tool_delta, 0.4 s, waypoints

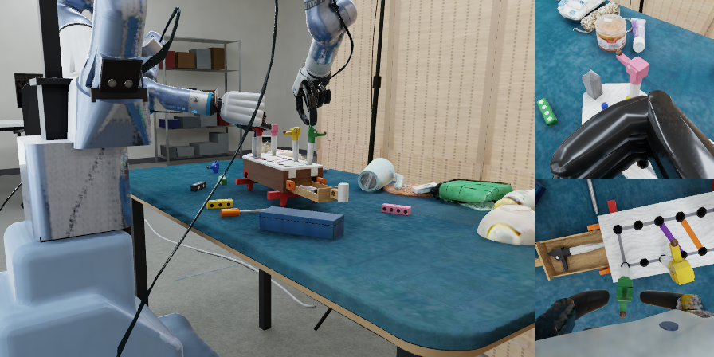R 102 69 1116, -6 100 0, -25 -1 97, 30, tips -7 95 117, -23 117 144, -25 79 89, -39 79 74, -58 82 68. L -23 92 1241, 33 64 70, 92 -3 -40, 19, tips 2 98 117, 24 115 143, 24 77 86, 39 75 74, 56 75 66. Camera 266, 0 18 98, 100 0 0

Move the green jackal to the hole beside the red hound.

R500500500500500500505t500500500i500500500 L498500501499500501511t500499502i500501500m500500500
